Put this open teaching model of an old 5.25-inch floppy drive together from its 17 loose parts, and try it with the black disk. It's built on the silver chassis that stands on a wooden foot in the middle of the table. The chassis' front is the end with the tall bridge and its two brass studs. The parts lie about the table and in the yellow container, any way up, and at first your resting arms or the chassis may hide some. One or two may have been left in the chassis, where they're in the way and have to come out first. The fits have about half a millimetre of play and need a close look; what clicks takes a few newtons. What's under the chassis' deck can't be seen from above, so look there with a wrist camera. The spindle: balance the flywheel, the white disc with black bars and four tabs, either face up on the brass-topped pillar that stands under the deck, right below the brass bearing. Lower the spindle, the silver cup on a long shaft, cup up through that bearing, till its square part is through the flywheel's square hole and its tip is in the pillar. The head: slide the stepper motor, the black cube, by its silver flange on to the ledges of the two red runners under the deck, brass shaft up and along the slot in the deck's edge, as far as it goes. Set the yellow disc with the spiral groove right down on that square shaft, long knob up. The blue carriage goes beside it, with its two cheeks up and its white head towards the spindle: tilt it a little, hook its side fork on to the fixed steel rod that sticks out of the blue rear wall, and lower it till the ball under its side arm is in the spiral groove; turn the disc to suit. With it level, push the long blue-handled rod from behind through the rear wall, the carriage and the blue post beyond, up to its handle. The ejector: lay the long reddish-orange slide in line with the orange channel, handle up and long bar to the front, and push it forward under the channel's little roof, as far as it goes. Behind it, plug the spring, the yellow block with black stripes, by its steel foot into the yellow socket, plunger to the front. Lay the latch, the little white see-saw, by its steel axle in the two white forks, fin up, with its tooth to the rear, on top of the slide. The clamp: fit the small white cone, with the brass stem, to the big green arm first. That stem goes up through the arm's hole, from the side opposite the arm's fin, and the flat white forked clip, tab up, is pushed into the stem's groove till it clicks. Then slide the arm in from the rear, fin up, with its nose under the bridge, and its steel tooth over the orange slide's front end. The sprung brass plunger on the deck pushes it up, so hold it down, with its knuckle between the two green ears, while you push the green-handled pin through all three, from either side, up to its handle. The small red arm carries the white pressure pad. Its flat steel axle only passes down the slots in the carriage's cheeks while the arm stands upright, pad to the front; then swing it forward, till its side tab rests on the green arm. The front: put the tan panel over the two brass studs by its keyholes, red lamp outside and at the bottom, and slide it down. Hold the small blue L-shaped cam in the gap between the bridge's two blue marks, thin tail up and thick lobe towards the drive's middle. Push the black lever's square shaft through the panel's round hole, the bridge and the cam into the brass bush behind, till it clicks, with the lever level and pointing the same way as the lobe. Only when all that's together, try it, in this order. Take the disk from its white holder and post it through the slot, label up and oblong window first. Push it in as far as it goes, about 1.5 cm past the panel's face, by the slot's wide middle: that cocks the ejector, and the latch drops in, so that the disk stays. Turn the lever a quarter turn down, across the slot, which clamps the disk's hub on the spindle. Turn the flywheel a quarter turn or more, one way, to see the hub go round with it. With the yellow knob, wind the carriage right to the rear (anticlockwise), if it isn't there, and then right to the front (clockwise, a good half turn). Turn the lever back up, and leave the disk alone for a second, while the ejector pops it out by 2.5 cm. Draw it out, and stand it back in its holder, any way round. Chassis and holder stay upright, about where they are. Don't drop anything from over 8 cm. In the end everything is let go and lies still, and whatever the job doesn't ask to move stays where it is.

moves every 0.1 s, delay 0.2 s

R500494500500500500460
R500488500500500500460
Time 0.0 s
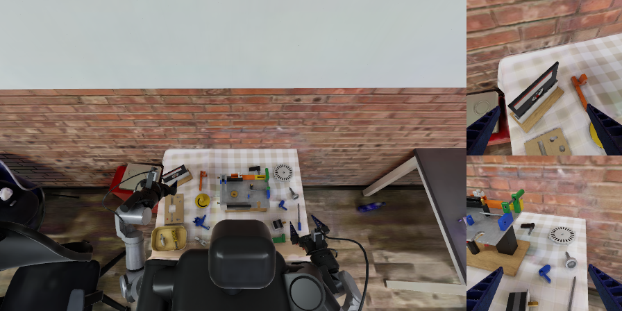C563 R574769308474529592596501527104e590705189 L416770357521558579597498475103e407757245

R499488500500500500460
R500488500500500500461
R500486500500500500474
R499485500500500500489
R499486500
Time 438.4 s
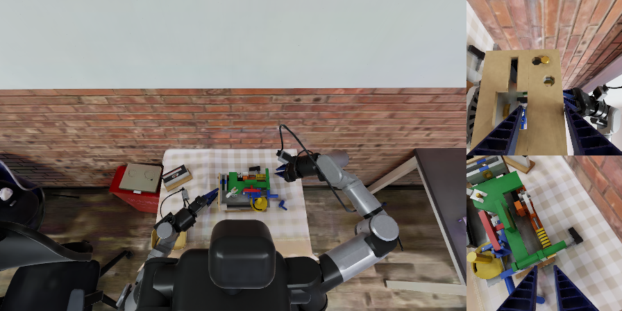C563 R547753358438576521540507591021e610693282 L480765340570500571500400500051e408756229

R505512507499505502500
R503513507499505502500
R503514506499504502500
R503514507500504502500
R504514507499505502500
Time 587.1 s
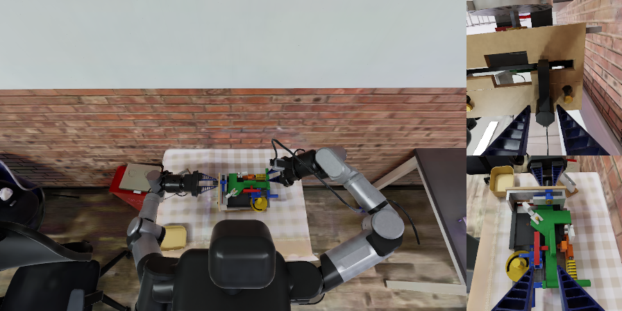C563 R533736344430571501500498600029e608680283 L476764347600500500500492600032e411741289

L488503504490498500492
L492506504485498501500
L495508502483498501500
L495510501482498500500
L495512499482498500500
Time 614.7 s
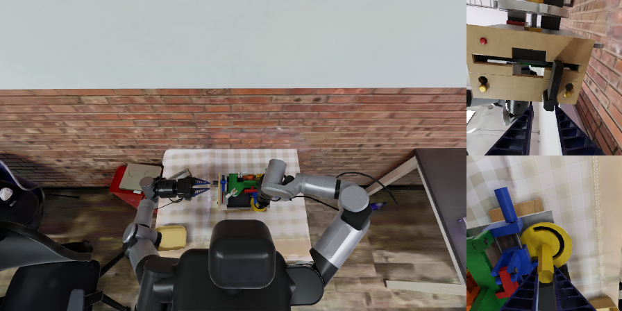C563 R528770328499600500484500401018e589677301 L470765345600498504496511599027e408743284

R501501500500496500500 L502498502505501500500
R501501500500494499500 L502498503506501501500
R502501500499494499500 L502497504507501501500
R502501500499494500500 L502497503507501501500
R501501500500494500500 L503497503506501501500
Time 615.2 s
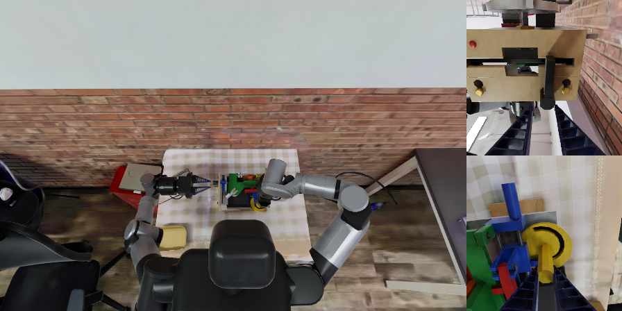C563 R528770328499600500495500400018e589678301 L471764346600499502498500600027e409742287

R501501500500496500500 L502498502505500501500
R501501500500491500500
R502501500500485499500
R502501500500483499500
R501501500500483500500 Le498496503
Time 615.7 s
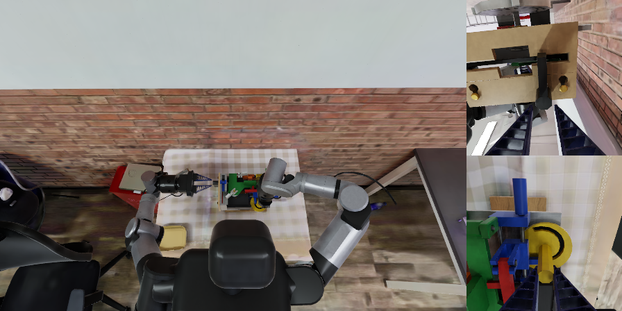C563 R528770328499600500512500401018e589678301 L472763347600500501499493600027e410741288

R501501500499491500500 Le498496503
Re497496501 L501502499
Re498495500
hold
hold
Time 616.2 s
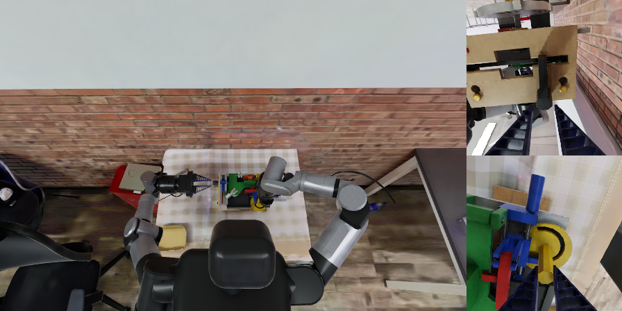C563 R529770328499600500527500404019e588678302 L472764347600501502498493600027e409740288

hold
hold
hold
R501501499501508499500
R501500499501516499500
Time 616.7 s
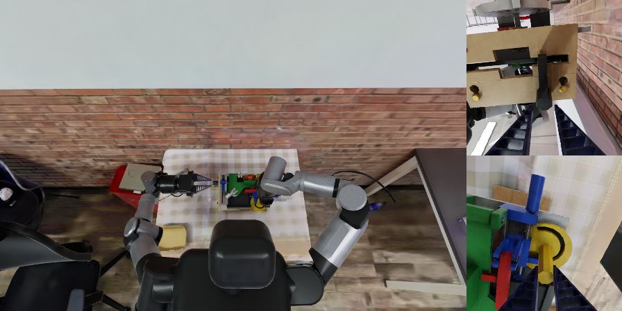C563 R529770328499600500527500404019e588678302 L472763347600500502498493600027e409740288

R501500499500522500500
R501500499500527500500
R501500499500523500500
R501500499500518500500
R501500499500522500500
